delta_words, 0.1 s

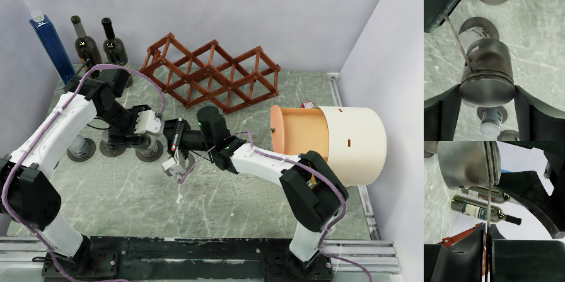R -117 737 492, -94 27 21, -29 -96 -7, 2. L -197 756 473, 40 91 10, -11 16 -98, 57. Camera 944, 4 85 52, 100 -4 0

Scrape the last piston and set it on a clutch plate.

R right 1 down 1 away 1 cw 1 tipright 1 close 2 L left 4 down 3 near 8 tipaway 1 cw 5 tipleft 4 close 41
